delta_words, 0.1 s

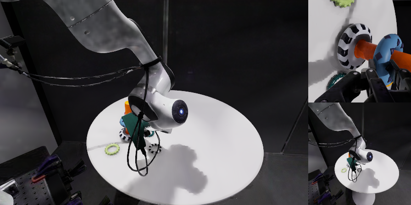R -99 442 601, -50 59 63, -40 -80 43, 27. Camera 541, -1 48 88, 100 1 0

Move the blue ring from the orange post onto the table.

R left 16 up 56 near 10 tipnear 2 tipleft 1 close 14
